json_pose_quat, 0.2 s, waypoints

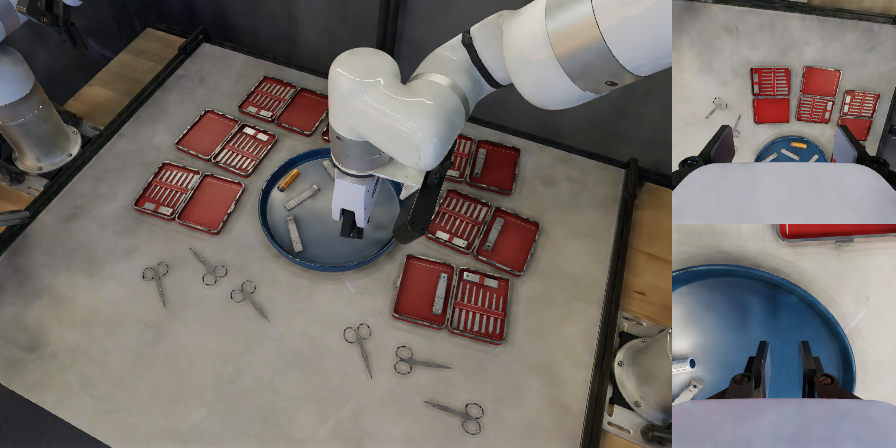R 40 -67 63, 0 1 -100, -100 -8 0, 22. L 19 273 337, 8 9 -99, 99 7 8, 89. Camera -358 -215 703, 50 23 -83, 40 -91 -1
{"right": {"position": [0.040, -0.067, 0.063], "rotation": [0.004, -0.735, 0.678, 0.003], "gripper": 0.022}, "left": {"position": [0.019, 0.273, 0.337], "rotation": [0.004, -0.680, -0.731, -0.061], "gripper": 0.089}}

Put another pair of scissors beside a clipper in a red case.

{"right": {"position": [-0.015, -0.096, 0.062], "rotation": [0.003, -0.634, 0.774, -0.002]}}
